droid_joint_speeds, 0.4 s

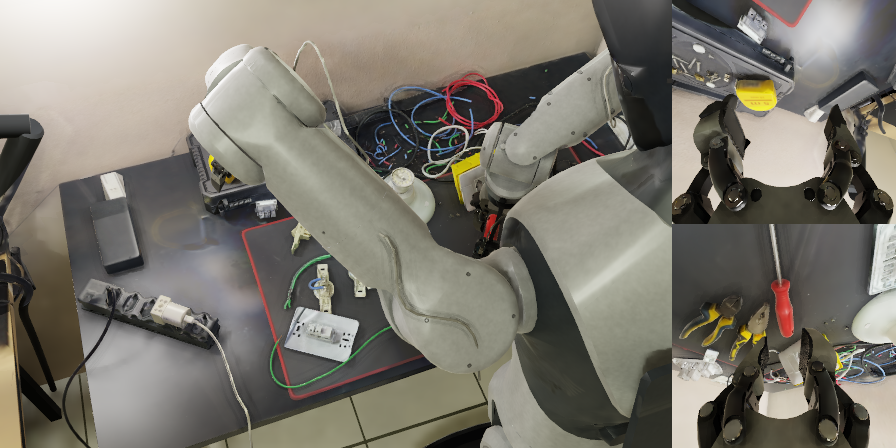R joints 23 -82 -32 -111 -21 -34 62, 292 -24 81, 13 -10 -99, 63 78 0, 33. L joints -53 -57 79 -90 97 -32 25, 488 394 169, 21 14 -97, -56 83 0, 84. Camera -300 470 1119, 54 -18 -82, -32 -95 0

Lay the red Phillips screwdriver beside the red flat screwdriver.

[0.02, 0.08, -0.01, -0.02, -0.13, -0.13, -0.07, 0.72, 0.00, 0.00, 0.00, 0.00, 0.00, 0.00, 0.00, 0.30]
